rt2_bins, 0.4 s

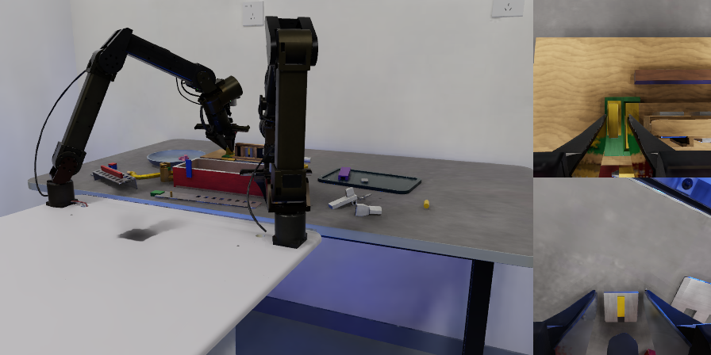R 208 -186 12, 0 -1 -100, -36 93 -1, 38. L 424 64 87, 50 0 -87, 0 -100 0, 17. Camera -817 -631 371, 88 40 -26, 41 -91 -1

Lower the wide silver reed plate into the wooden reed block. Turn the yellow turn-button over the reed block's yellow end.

0 128 128 129 127 128 129 255 127 129 128 128 128 129 255
